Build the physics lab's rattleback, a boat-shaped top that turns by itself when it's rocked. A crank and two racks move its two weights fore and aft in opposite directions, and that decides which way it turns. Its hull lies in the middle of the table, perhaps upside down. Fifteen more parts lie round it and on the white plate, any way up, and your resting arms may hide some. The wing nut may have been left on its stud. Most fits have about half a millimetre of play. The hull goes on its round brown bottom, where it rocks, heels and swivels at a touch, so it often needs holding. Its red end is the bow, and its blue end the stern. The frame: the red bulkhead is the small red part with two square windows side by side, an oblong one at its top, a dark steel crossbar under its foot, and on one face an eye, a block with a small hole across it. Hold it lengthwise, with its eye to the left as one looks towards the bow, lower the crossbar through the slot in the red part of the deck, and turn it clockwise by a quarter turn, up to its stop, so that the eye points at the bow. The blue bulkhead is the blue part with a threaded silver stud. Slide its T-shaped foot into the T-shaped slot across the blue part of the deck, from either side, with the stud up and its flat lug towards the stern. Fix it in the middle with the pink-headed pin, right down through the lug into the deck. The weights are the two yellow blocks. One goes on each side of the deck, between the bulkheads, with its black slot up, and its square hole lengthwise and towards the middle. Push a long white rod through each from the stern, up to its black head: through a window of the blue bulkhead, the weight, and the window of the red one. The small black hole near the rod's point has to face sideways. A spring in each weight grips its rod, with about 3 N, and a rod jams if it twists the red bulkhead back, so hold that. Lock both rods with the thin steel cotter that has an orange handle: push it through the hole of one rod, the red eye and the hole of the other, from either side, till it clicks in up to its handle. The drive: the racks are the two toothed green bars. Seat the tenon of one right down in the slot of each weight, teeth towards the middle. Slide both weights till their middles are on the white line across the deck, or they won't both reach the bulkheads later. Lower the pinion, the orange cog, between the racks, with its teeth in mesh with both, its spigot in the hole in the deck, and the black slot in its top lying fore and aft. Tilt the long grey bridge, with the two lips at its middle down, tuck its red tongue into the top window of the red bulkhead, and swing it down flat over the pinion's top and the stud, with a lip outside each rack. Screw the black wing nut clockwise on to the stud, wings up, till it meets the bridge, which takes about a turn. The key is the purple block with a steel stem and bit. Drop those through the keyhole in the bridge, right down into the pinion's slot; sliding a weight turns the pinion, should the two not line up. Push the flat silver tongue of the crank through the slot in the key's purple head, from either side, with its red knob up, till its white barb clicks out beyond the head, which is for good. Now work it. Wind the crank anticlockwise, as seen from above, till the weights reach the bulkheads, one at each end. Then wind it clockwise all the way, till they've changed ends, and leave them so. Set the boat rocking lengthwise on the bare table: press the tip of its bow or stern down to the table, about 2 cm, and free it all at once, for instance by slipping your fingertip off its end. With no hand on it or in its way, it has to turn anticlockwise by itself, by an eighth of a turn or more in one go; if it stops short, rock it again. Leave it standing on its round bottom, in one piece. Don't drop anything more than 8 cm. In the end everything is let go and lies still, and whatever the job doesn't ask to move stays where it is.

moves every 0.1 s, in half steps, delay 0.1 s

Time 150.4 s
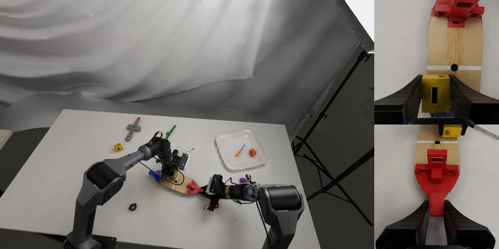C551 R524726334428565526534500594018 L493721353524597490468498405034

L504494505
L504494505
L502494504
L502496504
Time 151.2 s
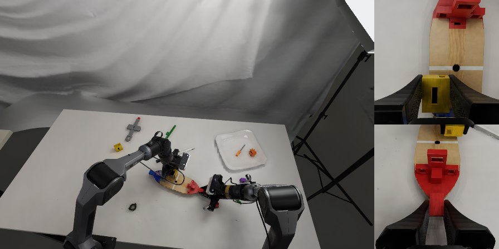C551 R524726334428565526534500594018 L494720353524597491467500406034

hold
L500502500
L502504499500496500490
L502506499
L502508499
L504510498
L503514496499496503490
L503512496
L500512496
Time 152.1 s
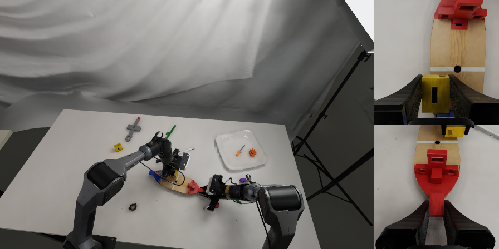C551 R524726334428565526534500594018 L494721354524597492467500406034

L499508498
L499508498
L499508498
L499508498
L499506498
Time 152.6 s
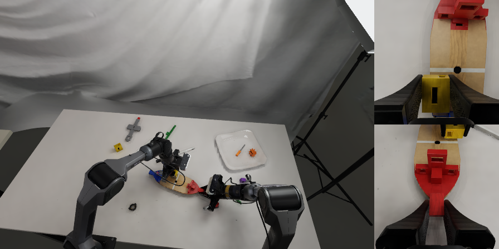C551 R524726334428565526534500594018 L495721353524597492468500405034

L499506498
L498504496
L499504498
hold
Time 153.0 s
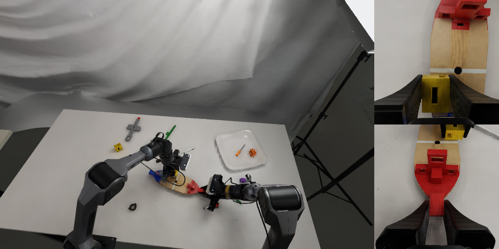C551 R524726334428565526534500594018 L495722353523597492468500405034

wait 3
L498500496498502501490
L499502494495502503490
L500502496
L499500498
hold
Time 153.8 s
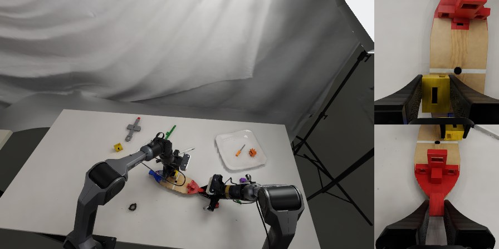C551 R524726334428565526534500594018 L495722353523597491468499405034

hold
hold
hold
hold
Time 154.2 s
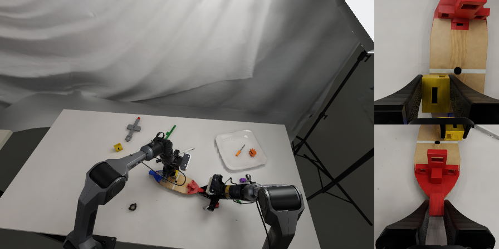C551 R524726334428565526534500594018 L495722353523597491468498405034

hold
hold
L499500498500500500516
L499502498500500500516
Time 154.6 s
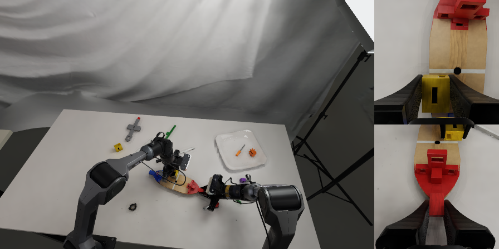C551 R524726334428565526534500594018 L495722353523597490468498405036

L499502498500500500511
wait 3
L495482503
L489462505
L494442510503496496500
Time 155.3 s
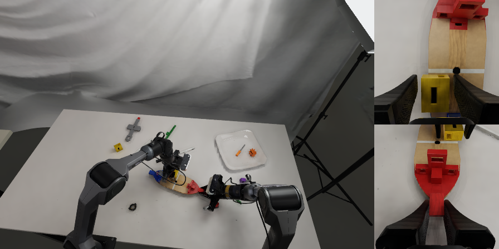C551 R524726334428565526534500594018 L494722353522597489467497405049

L497424517505494493500
L513432531512482483512
L525448541514474475512
L533466549518468469507
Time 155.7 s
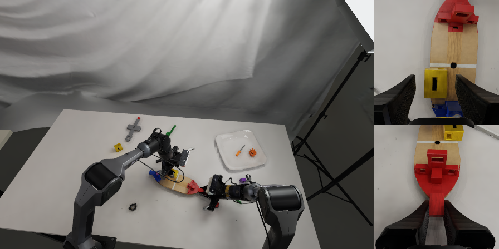C551 R524726334428565526534500594018 L494714354525596491471499404057

L535480552520464468500
L529484555520462468500
L526482557518460469500
L517478558519458471500
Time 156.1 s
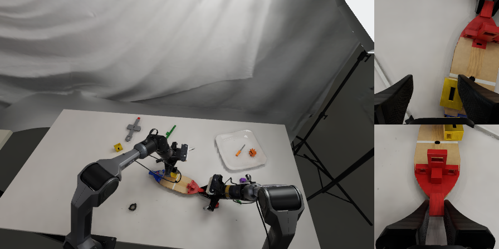C551 R524726334428565526534500594018 L499714361539592505489510401061

L511476559520456472500
L503474561520456472500
L497472562520456472500
L489470563521454474500
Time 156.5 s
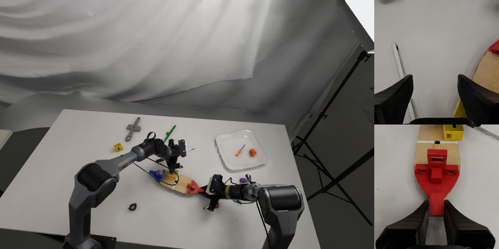C551 R524726334428565526534500594018 L500713368548585521512518402061

L483470564522454476500
L474468564521454479500
L466468563521454479500
L458468561519452480500
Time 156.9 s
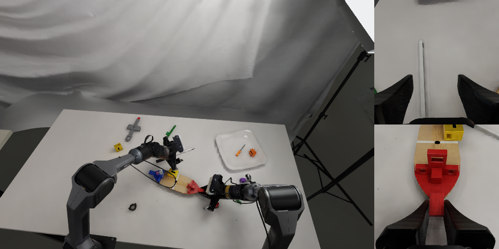C551 R524726334428565526534500594018 L498712376549578540536524410061

L452468557520452481500
L444466554521452483500
L441466551522452485500
L433466549522452487500
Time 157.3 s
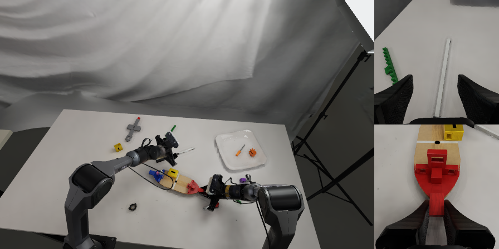C551 R524726334428565526534500594018 L491711384543570557558527423061

L427464547523452489500
L422466541522450489500
L417470536520450490500
L417476530516450488500
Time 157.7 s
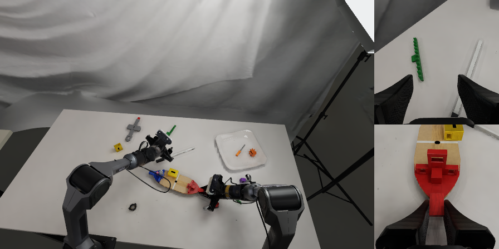C551 R524726334428565526534500594018 L480710389530563572577529443061

L417482525514450487500
L422488518512450483500
L425494515508450480500
L425500510508450480500
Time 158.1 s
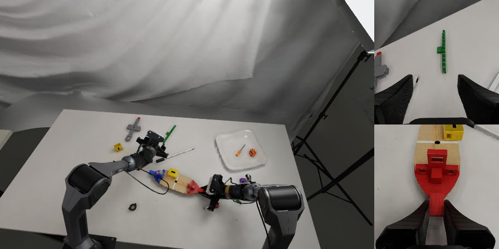C551 R524726334428565526534500594018 L469710392514558580590526465061

L423504507506450481500
L421510503505450482500
L421514499505450484500
L419516493506450486500
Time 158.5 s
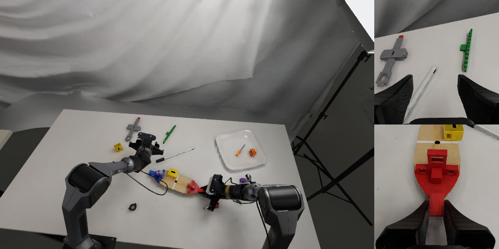C551 R524726334428565526534500594018 L458711392499556583598517489061

L417516490507450488500
L415514486509450487500
L413514482510450488500
L413512478511448490500
